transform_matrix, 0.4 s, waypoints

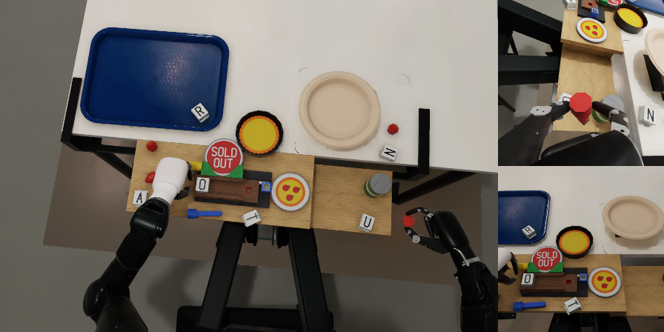R 371 -328 119, 18 71 -68, 96 2 27, 25, tips 0 100 182, 1 141 180, -8 100 123, -30 101 120, -51 110 120. L 427 238 59, 4 -35 -94, 100 1 4, 13, tips 12 111 183, 11 142 183, 14 106 127, 37 110 123, 59 116 121. Camera 226 54 1233, 22 2 -98, 9 -100 0
right matrix: -0.199 0.964 0.177 0.371 0.705 0.016 0.709 -0.328 0.681 0.266 -0.683 0.119; gripper: 0.025; thumb: 0.000 0.100 0.182; index: 0.001 0.141 0.180; middle: -0.008 0.100 0.123; ring: -0.030 0.101 0.120; little: -0.051 0.110 0.120
left matrix: 0.005 0.999 0.039 0.427 0.937 0.009 -0.348 0.238 -0.348 0.038 -0.937 0.059; gripper: 0.013; thumb: 0.012 0.111 0.183; index: 0.011 0.142 0.183; middle: 0.014 0.106 0.127; ring: 0.037 0.110 0.123; little: 0.059 0.116 0.121

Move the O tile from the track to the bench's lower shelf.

right matrix: -0.199 0.964 0.176 0.370 0.703 0.015 0.711 -0.328 0.683 0.266 -0.681 0.118; gripper: 0.009; thumb: 0.000 0.099 0.182
left matrix: 0.014 0.999 0.039 0.430 0.937 0.000 -0.350 0.233 -0.349 0.042 -0.936 0.059
